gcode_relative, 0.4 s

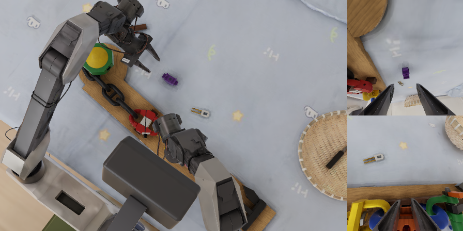R 281 -42 75, 22 -25 -94, -13 -97 22, 20. L 429 229 85, 5 -68 -74, 100 -2 8, 42. Camera 167 -38 1190, 15 11 -98, 58 -82 0

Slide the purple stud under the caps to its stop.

T1 G91 G1 X0.0 Y0.0 Z0.0 A0.0 B0.0 C0.0 S0.0
T2 G91 G1 X2.6 Y2.1 Z-8.0 A-1.9 B2.9 C2.8 S41.0
